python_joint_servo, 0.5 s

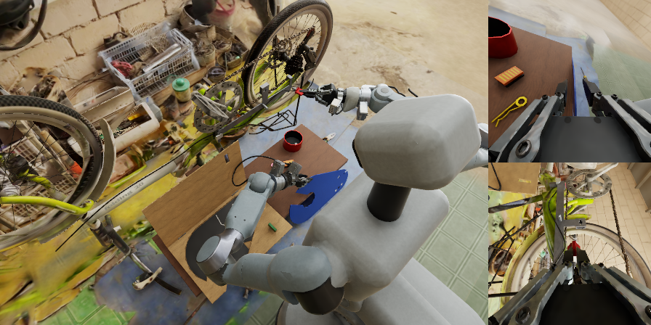R joints -103 25 61 108 -27 35 7, 484 -319 585, 78 62 -1, 0 1 100, 7. L joints 21 -73 51 -79 -47 25 32, 311 -249 245, -20 -83 -53, -93 -1 36, 29. Camera -18 423 1436, 41 -36 -84, -67 -74 0
right.servo_j([-1.793, 0.443, 1.070, 1.889, -0.465, 0.606, 0.117])
right.gripper.move(0.007)
left.servo_j([0.359, -1.266, 0.886, -1.381, -0.813, 0.435, 0.550])
left.gripper.move(0.029)

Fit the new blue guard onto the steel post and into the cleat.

right.gripper.move(0.000)
left.servo_j([0.362, -1.283, 0.922, -1.346, -0.814, 0.397, 0.539])
left.gripper.move(0.030)
